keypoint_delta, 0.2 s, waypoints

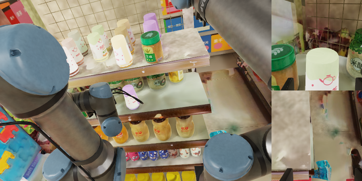R 216 294 648, 5 88 47, 100 -2 -8, 88. L -342 594 709, -41 27 87, 90 0 43, 87. Camera 1231, -15 62 77, 97 24 0

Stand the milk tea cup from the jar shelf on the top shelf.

L492520527489484505487484491
